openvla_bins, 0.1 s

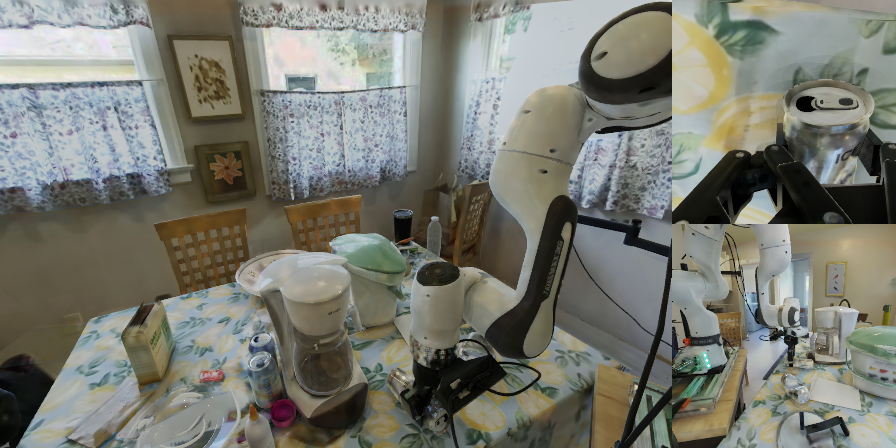R 197 401 615, 7 93 36, -87 23 -44, 53. Camera 639, -6 -93 -36

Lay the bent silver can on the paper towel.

128 128 128 128 128 128 72
